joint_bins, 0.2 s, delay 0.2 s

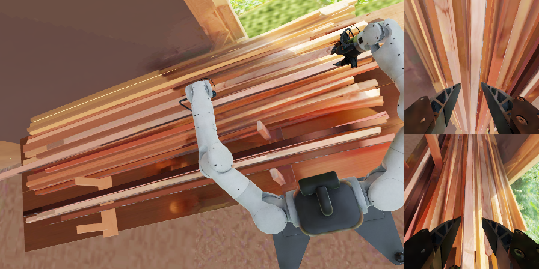R joints -154 51 141 -51 62 -6 72, 576 -218 316, 17 56 -81, 98 0 21, 42. L joints 147 61 -120 -48 -30 6 -71, 582 436 315, 19 34 -92, -98 0 -20, 42. Camera 1 5 1708, 28 29 -92, -20 -92 -35

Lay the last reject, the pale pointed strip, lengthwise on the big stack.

done
